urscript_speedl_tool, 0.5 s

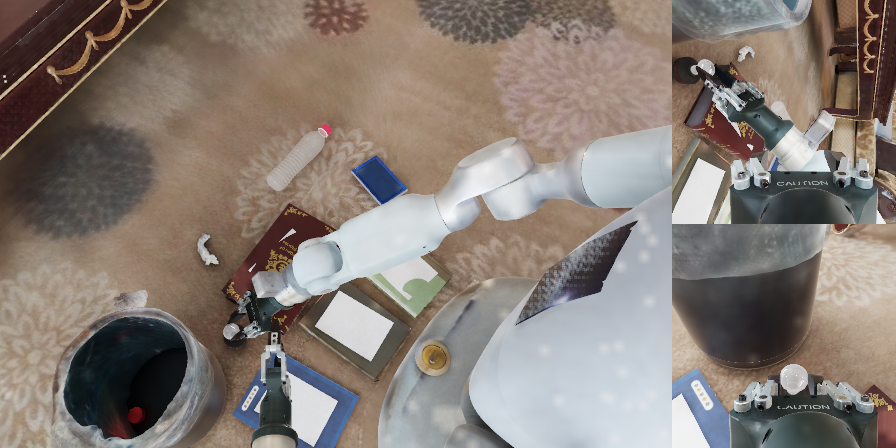R -226 1027 252, -66 71 -24, -34 0 94, 33. L -101 829 196, -6 37 93, -3 -93 36, 70. Camera 1100, 0 90 45, 100 0 0

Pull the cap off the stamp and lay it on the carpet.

speedl(in_tool([0.083, 0.005, -0.106, 0.05, 0.08, 0.16]), a=5) # right
rq_move(206) # right
speedl(in_tool([-0.014, -0.007, 0.016, -0.06, -0.01, -0.01]), a=5) # left
rq_move(79) # left
